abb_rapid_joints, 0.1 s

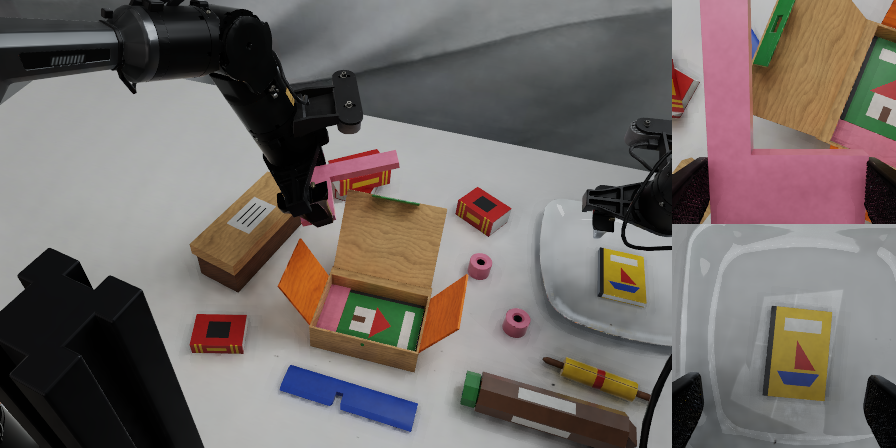R joints 2 113 -82 -2 41 -2, 467 -279 118, 40 0 -92, 10 -99 4, 86. L joints -18 103 -77 -12 51 48, 364 95 166, 25 -28 -93, -90 -42 -12, 79. Camera -100 -86 616, 66 23 -72, 32 -95 0
T_ROB_R: MoveAbsJ [2.5,113.2,-81.5,-2.1,40.6,-1.8], vmax, fine, tool0;
T_ROB_R: g_MoveTo 86.2;
T_ROB_L: MoveAbsJ [-17.5,102.9,-77.4,-11.8,50.8,47.8], vmax, fine, tool0;
T_ROB_L: g_MoveTo 79.3;

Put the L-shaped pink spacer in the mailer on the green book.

T_ROB_R: MoveAbsJ [-0.1,119.2,-82.1,-0.9,37.5,0.7], vmax, fine, tool0;
T_ROB_R: g_MoveTo 85.6;
T_ROB_L: MoveAbsJ [-23.8,105.4,-75.2,-15.3,51.7,58.9], vmax, fine, tool0;
T_ROB_L: g_MoveTo 68.9;
